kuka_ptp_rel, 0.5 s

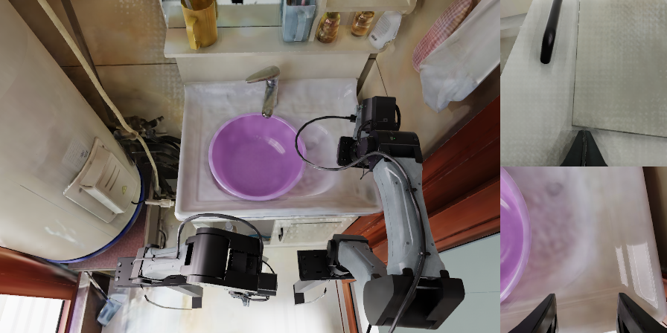R joints -5 59 60 -64 2 4, 237 -279 189, 44 -8 -89, -17 -99 0, 40. L joints -98 131 36 9 -30 94, 47 -5 -154, 48 -12 -87, 20 98 -3, 0. Camera -124 -14 847, 46 -1 -89, -4 -100 -1

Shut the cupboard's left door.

R: GRIP(40.6)
L: PTP_REL {A1 9.84, A2 2.84, A3 6.55, A4 -1.11, A5 -3.03, A6 4.51}
